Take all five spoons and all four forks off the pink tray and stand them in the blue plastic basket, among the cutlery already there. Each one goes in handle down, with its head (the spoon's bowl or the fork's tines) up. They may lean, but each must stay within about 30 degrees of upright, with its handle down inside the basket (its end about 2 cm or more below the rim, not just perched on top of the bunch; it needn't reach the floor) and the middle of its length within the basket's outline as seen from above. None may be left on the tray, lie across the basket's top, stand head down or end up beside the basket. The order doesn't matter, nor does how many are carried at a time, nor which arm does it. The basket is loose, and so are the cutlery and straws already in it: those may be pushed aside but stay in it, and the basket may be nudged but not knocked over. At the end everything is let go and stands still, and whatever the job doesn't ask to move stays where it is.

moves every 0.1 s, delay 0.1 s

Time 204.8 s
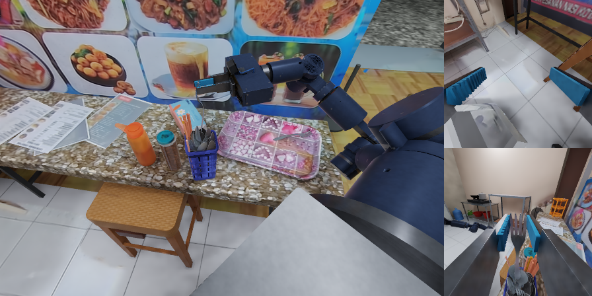C549 R484576365403503475475497597023e604613348 L336712255449566555575503566091e422638165 E458550

R501508501
R500509500
R500509500
R500509500
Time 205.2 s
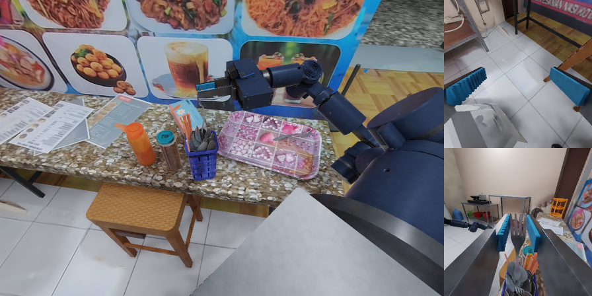C549 R485580365403502475475497597023e604615346 L336712255449566555575503566091e422638165 E458550

R499509499
R499509499
R500509500
R500509500
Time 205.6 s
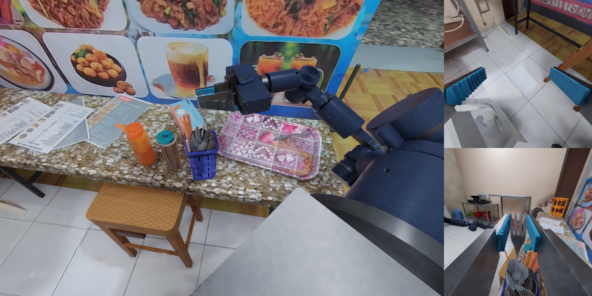C549 R485583365403502475475497597023e604616344 L336712255449566555575503566091e422638165 E458550

R500509500
R500509500
R499509500
R499509500
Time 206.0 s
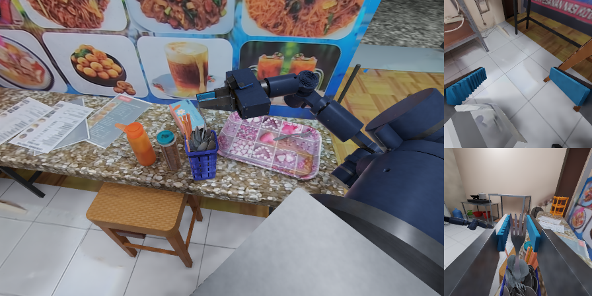C549 R484587365403502475475497597023e604617343 L336712255449566555575503566091e422638165 E458550

R500509500
R500509500
R500510500
R500509499
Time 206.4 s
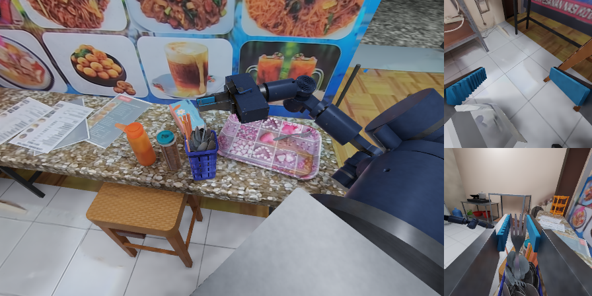C549 R484591365403502475475497597023e604619341 L336712255449566555575503566091e422638165 E458550

R499509499
R499509500
R500509500
R500510500
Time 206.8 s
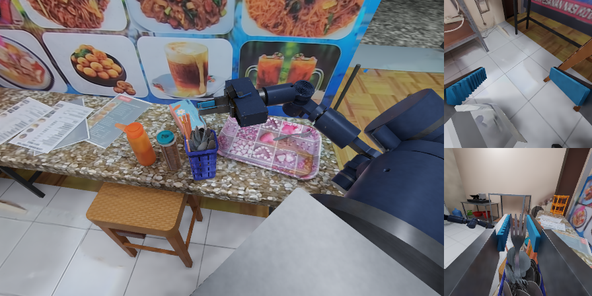C549 R484594365403501475475498597023e603620339 L336712255449566555575503566091e422638165 E458550

R500510500
R500509501
R500511501499500500490
R500511501
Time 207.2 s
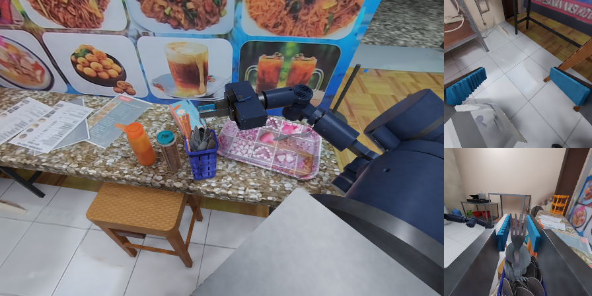C549 R484597366403501475475497597023e603621338 L336712255449566555575503566091e422638165 E458550

R499511500
R500500500
R500500500
R500503500
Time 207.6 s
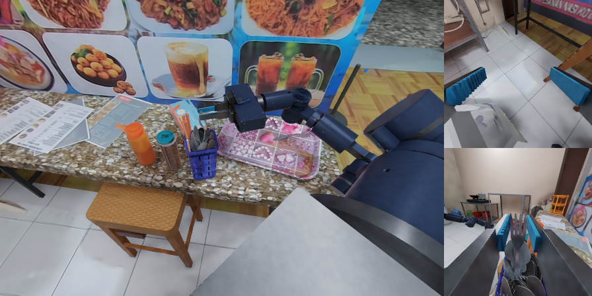C549 R484599366403500475475498597023e602622337 L336712255449566555575503566091e422638165 E458550

hold
hold
hold
R500499499
R499496499
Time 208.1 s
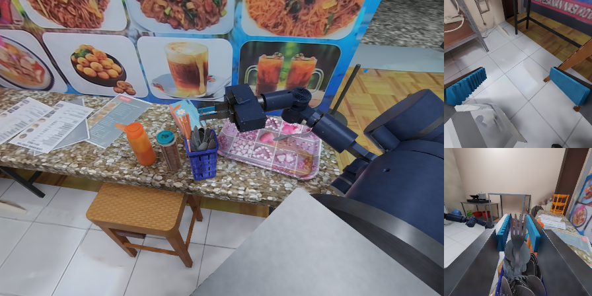C549 R484599366403501475475498597023e603622337 L336712255449566555575503566091e422638165 E458550

R499494499501500498490
R499492499
R499498499501500497490
R499505500501500495490
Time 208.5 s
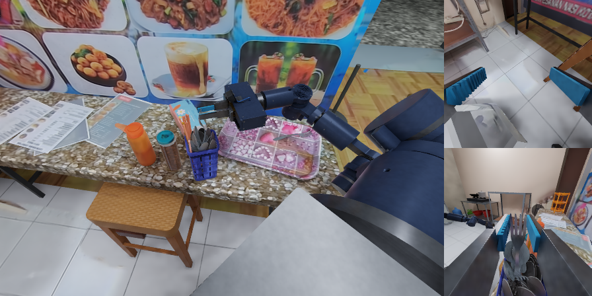C549 R484598366403504475475499597023e603620339 L336712255449566555575503566091e422638165 E458550

R499508500501500497490
R500509500
R500510500
R500510500
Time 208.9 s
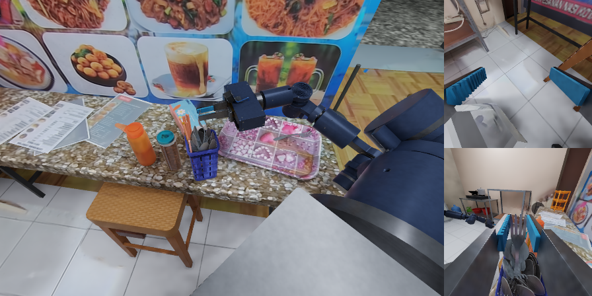C549 R483599366403506475475498597023e604620339 L336712255449566555575503566091e422638165 E458550

R501511500
R501510499
R500510499
R500510500499500501490
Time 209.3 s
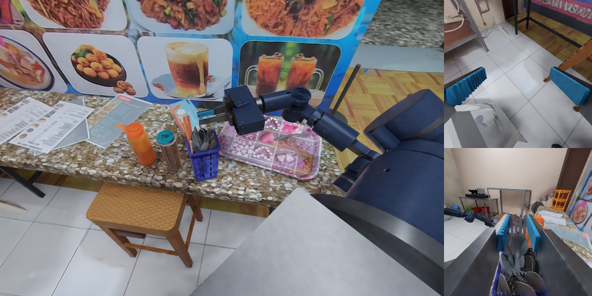C549 R483603366403506475475497597023e604621338 L336712255449566555575503566091e422638165 E458550

R501510500
R501510500499500501490
R501510501
R501510501498500501490
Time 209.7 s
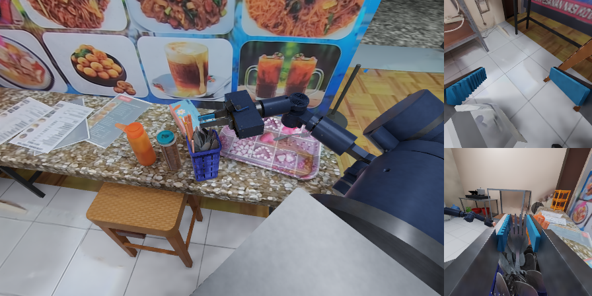C549 R484607366403504475475497597023e603623336 L336712255449566555575503566091e422638165 E458550

R501509501
R500508501498499502490
R500509501
R500509501
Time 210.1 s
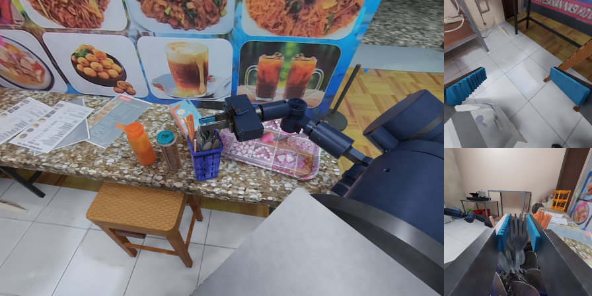C549 R484611367403501475475498597023e601624334 L336712255449566555575503566091e422638165 E458550

R501506500499500500490
R501505500
R500507501499500501490
R500507501
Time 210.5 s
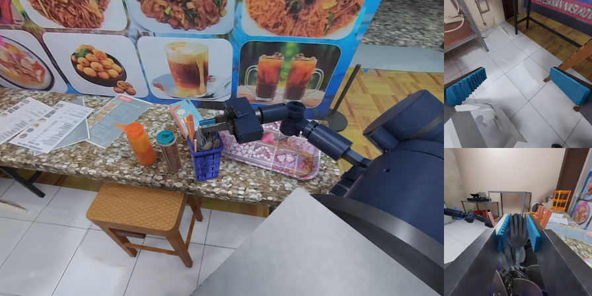C549 R484613367403500474474499597023e601625333 L336712255449566555575503566091e422638165 E458550

R500507500
R500507500
R500506501
R500506501
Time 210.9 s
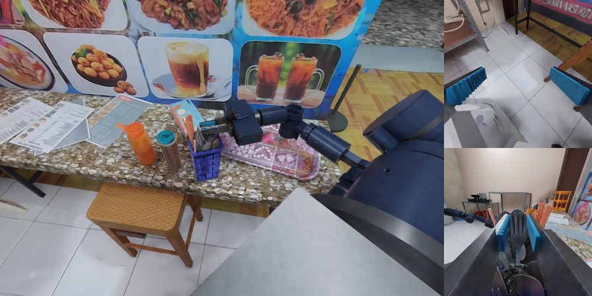C549 R484615367403499474474499597023e600626333 L336712255449566555575503566091e422638165 E458550

R500506500500500500490
R500506500
R500505500
R500505500
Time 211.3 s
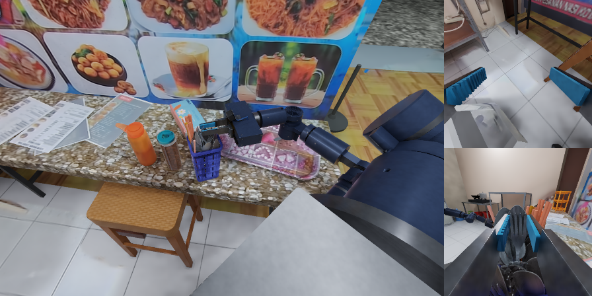C549 R484616368403498474474499597023e599626332 L336712255449566555575503566091e422638165 E458550

R500505501500500500490
R500505501
R500504500
R500504500
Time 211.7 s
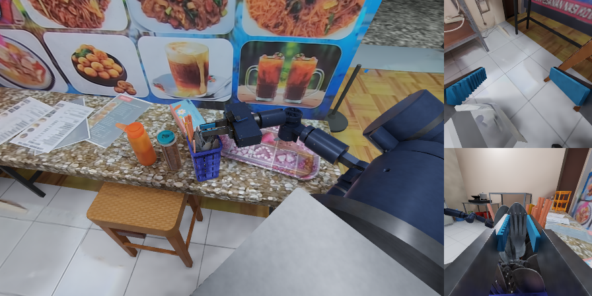C549 R484617368403498474474499597023e598626332 L336712255449566555575503566091e422638165 E458550

R500505500
R500505500499501500490
R500504500
R500505500
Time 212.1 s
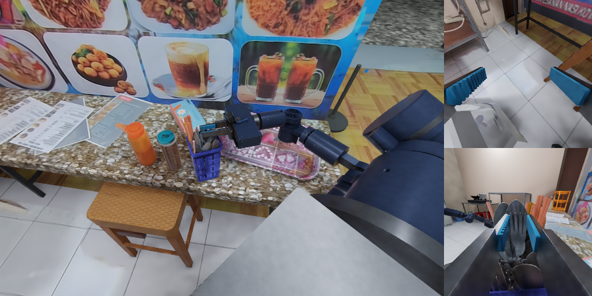C549 R484618368403497475475500597023e598627331 L336712255449566555575503566091e422638165 E458550

R500505501
R500505501
R500504500
R500503500
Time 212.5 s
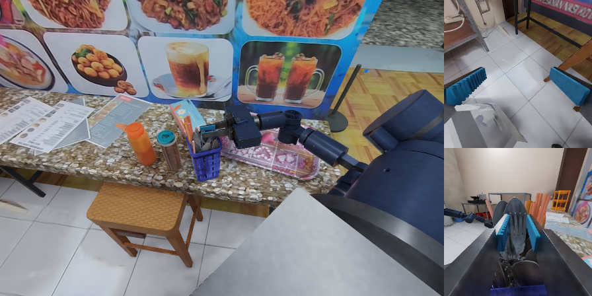C549 R484619368403497475475500597023e598627331 L336712255449566555575503566091e422638165 E458550

R500502500
hold
R500502500
R500502500
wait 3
R500502500500500500514
R500502500500500500511
R500502500500500500506
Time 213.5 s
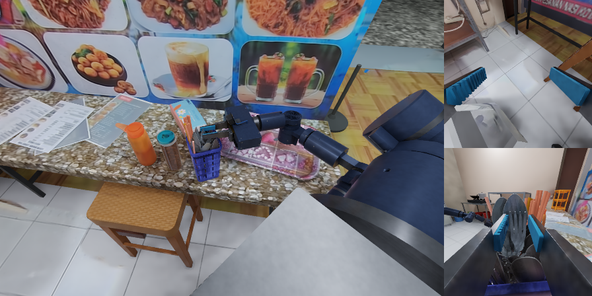C549 R484620368403498475475500597032e598627331 L336712255449566555575503566091e422638165 E458550

hold
hold
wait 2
R503497501
R506493502500500499500
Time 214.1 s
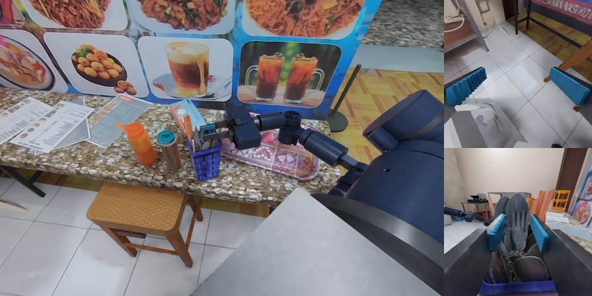C549 R484620368403497475475500597035e598627331 L336712255449566555575503566091e422638165 E458550

R509488503
R512484504501500498500
R517481506502500492500
R522478509504500487500
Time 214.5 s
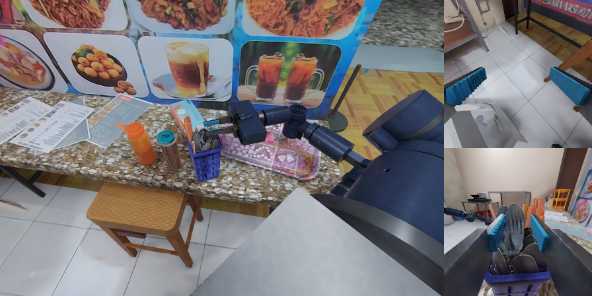C549 R488615370403502475475501597035e603623334 L336712255449566555575503566091e422638165 E458550

R522481511505500485500
R519484511505500485500
R519485510505500485500
R519485510505500485500
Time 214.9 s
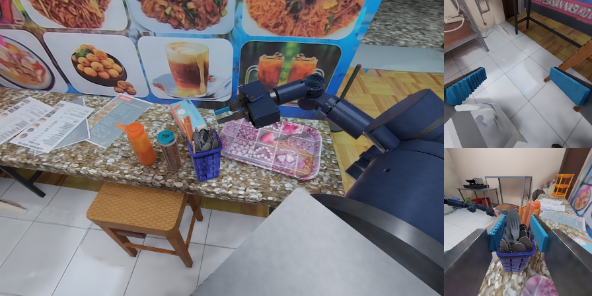C549 R497607374406523476475501597035e613611343 L336712255449566555575503566091e422638165 E458550

R517487509505500486500
R515488508504500488500
R510491506503500492500
R506494504502500495500
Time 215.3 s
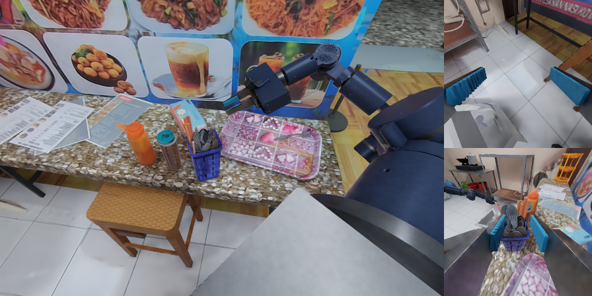C549 R503602377412542478475500597035e617599352 L336712255449566555575503566091e422638165 E458550

R503498502
hold
hold
hold
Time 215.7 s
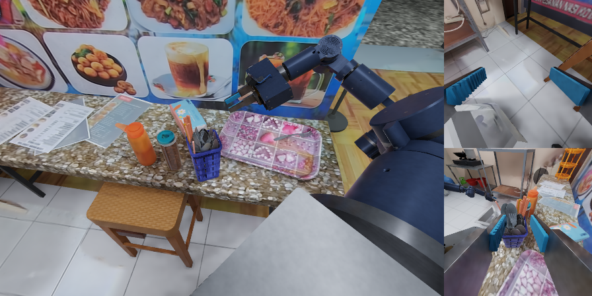C549 R504601377413545478475500597035e618596353 L336712255449566555575503566091e422638165 E458550

Re500500501
R501502501499501499500e500500501
R502505502497502497500e500500501
R503507504495503496500e499500501
R504509505494505495500e500500500
R505511506493507494500e500501499
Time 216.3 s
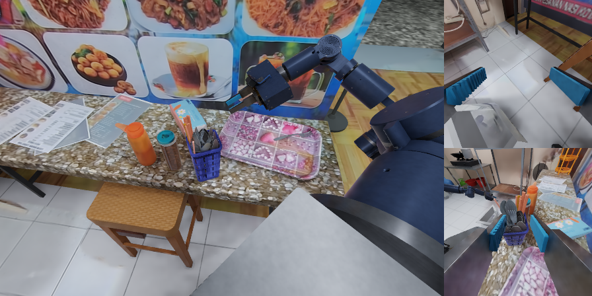C549 R505603379415548479479507598035e617596354 L336712255449566555575503566091e422638165 E458550

R506513507492507494500e500501499
R508515509490508493500e500500500
R509517510489510491500e500500500
R510518510489511491500e500501500
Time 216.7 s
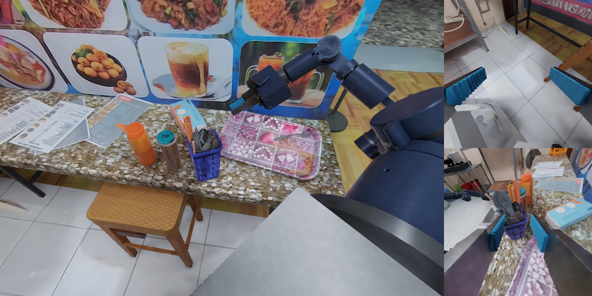C549 R508609382418554482493522597035e617596353 L336712255449566555575503566091e422638165 E458550

R511519511488512491500e500502499
R512520512487514490500e499501500
R514521512486515489500e500501500
R515522513486516489500e500501500
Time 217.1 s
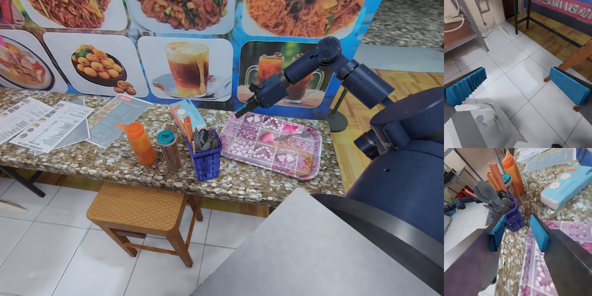C549 R513618387423563486516540590035e617597353 L336712255449566555575503566091e422638165 E458550

R517522513486518489500e500501499
R518523513486519489500e500502499
R520524514486520489500e499501500
R521523514485521489500e499501500
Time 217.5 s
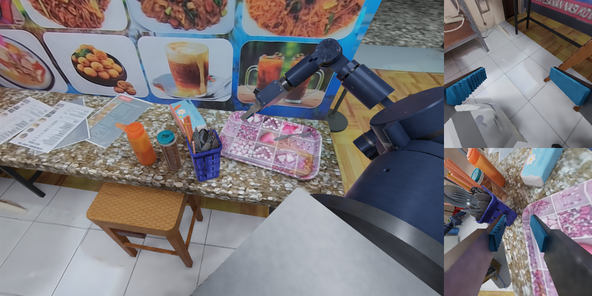C549 R520627393431572492547553571035e617597353 L336712255449566555575503566091e422638165 E458550

R522523513485522488500e499501500
R524523513486523488500e499501500
R525522513487524489500e500501499
R526522512487525489500e500502499
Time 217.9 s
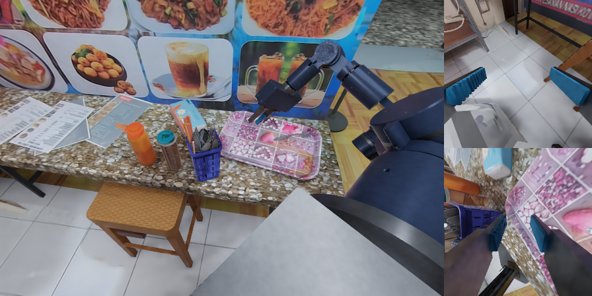C549 R530637399443582496575554537035e617598353 L336712255449566555575503566091e422638165 E458550

R527521511488525489500e500501499
R527520510488525490500e500501499
R528520510489526490500e500501499
R529519509490527490500e500501499
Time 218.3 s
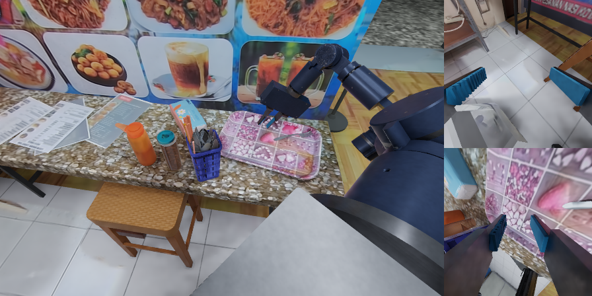C549 R542646404455590500589544494035e617598353 L336712255449566555575503566091e422638165 E458550

R529517508491526490500e499501500
R529516508491526490500e499501500
R528515507492526491500e499501500
R527513506493525492500e500501499
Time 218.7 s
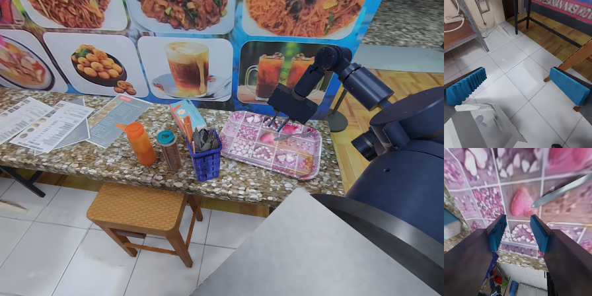C549 R554654407470595502584528453035e617598353 L336712255449566555575503566091e422638165 E458550

R527512504494524492500e500501499
R526511504495523492500e499501499
R525510503496522492500e499501500
R524509502496521492500e499501500
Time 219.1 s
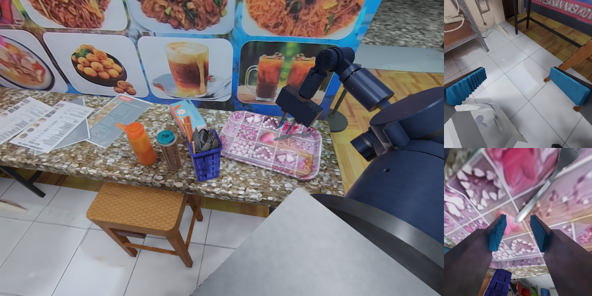C549 R565659410482598502563514424035e616599353 L336712255449566555575503566091e422638165 E458550

R522508502497520493500e499501500
R520507502498519494500e500501499
R518506501498517495500e500501500
R516505500498514495500e500500500
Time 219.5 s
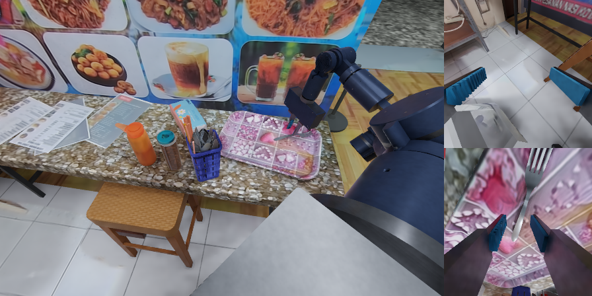C549 R575662411492600502538505408035e616599353 L336712255449566555575503566091e422638165 E458550

R514504500499512496500e500500500
R512503500499511496500e500501500
R510502500499508497500e499501500
R507501500500505498500e500500500
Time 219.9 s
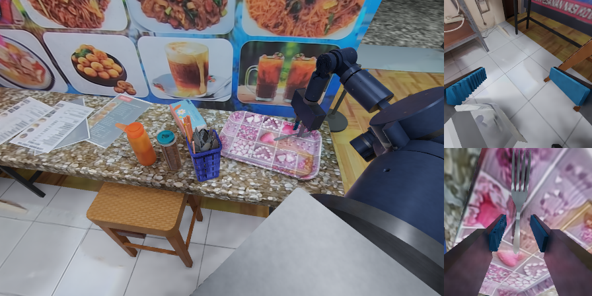C549 R581664410498600501522501402035e616599352 L336712255449566555575503566091e422638165 E458550

R503501500500503499500e501500500
Re500500500
hold
hold
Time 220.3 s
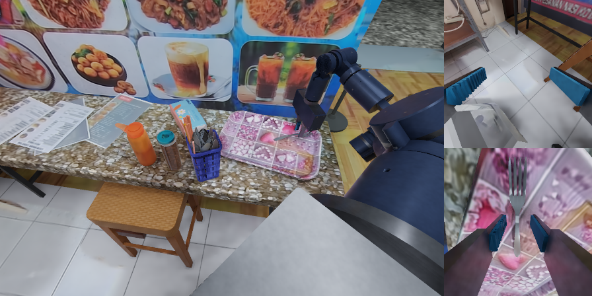C549 R582664410499600501518501402035e616600352 L336712255449566555575503566091e422638165 E458550

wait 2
R500502500500501500483
R500503501500501500483
R500503501500500500494
R499503501
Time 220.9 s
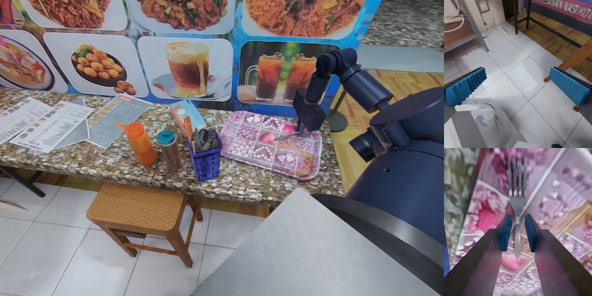C549 R582665411500600501517501401019e616600352 L336712255449566555575503566091e422638165 E458550

R499503501
R499503500
hold
R500502500
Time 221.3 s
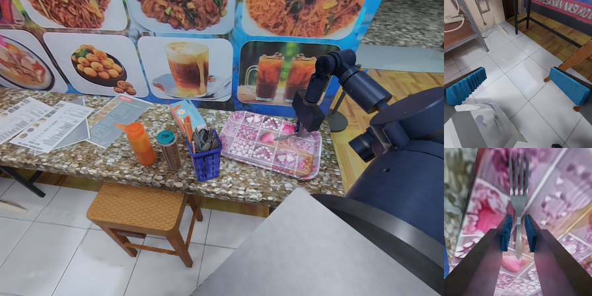C549 R581666411499600501517501401019e616600352 L336712255449566555575503566091e422638165 E458550

R500502500
R500502500
R500503500
R500503500
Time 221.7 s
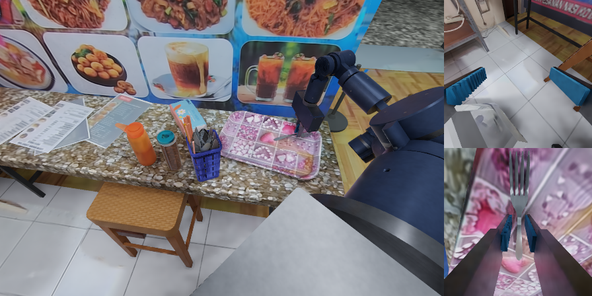C549 R581666411499600501517501401019e615600352 L336712255449566555575503566091e422638165 E458550

R500502500
R500502500
R500503500
R500502500
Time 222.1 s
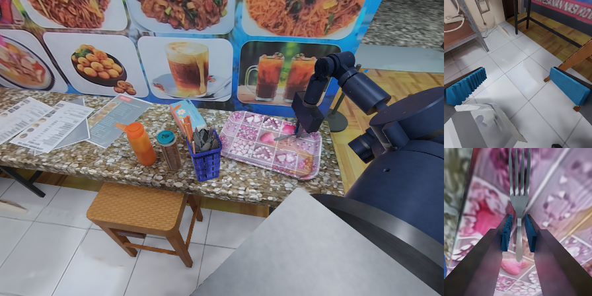C549 R581667411499600501517501401019e615601352 L336712255449566555575503566091e422638165 E458550

hold
hold
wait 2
R500500500500501500487
R500500500500501500487
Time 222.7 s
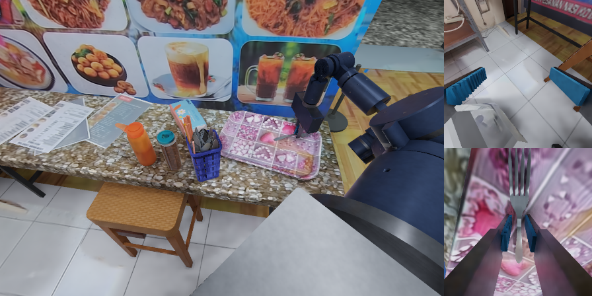C549 R581668411499600501517501401013e615601352 L336712255449566555575503566091e422638165 E458550

R499500499
R498500498500502500500
R498500498
R498499498500502500500
